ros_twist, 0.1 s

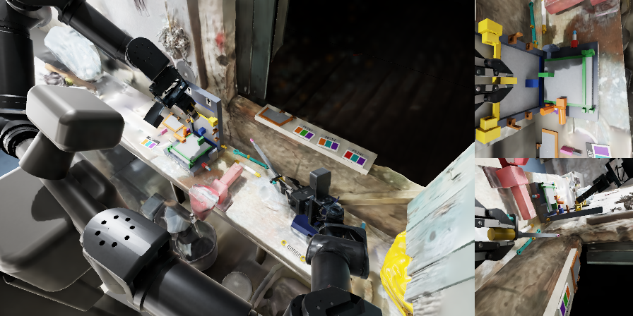R 461 -279 139, 34 88 -34, 91 -39 -11, 18. L 458 134 190, 40 0 -91, 0 100 0, 10. Camera 12 -461 824, 48 41 -77, 65 -76 0

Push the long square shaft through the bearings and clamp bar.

right_twist: {linear: {x: 0.028, y: 0.188, z: 0.113}, angular: {x: 0.00, y: 0.03, z: 0.89}}
right_gripper: {position: 0.001}
left_twist: {linear: {x: 0.000, y: 0.000, z: 0.000}, angular: {x: 0.00, y: 0.00, z: 0.00}}
left_gripper: {position: 0.000}
